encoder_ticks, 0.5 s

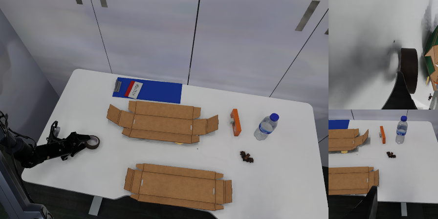R joints 1 -2 -27 2 69 -2, 97 -299 374, 78 5 -62, 7 -100 1, 100. L joints 40 143 -51 82 -54 -90, 339 379 52, 60 -52 -61, 46 -40 79, 45. Camera 17 -16 958, 51 10 -85, 19 -98 0
2056,2027,1745,2068,2830,2025,100,2509,3673,1472,2978,1439,1024,45

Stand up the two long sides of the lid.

2056,2027,1745,2068,2830,2025,100,2547,3545,1526,3073,1439,930,46
